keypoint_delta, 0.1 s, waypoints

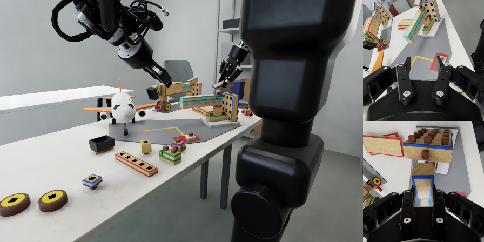R 183 105 911, -40 91 11, 31 24 -92, 32. L -57 62 630, 41 57 71, 65 37 -67, 50. Camera 296, 0 29 96, 100 0 0

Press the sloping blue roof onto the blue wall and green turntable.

R505506498512508471492492529 L500500500503502498497499503
